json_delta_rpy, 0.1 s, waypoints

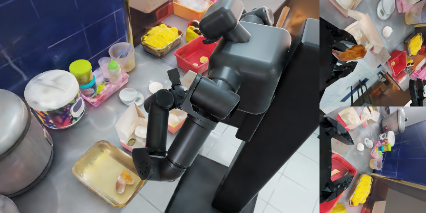R 273 -442 302, 77 32 -56, 39 -92 2, 103. L 169 -40 215, 5 -60 -80, -77 -52 35, 63. Camera -77 706 1132, 30 -55 -78, -88 -47 0

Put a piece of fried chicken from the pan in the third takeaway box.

{"left": {"position": {"x": 14.7, "y": -18.7, "z": -19.1}, "rotation": {"roll": 0.0, "pitch": 0.1, "yaw": -0.1}, "grip": 0.57}}
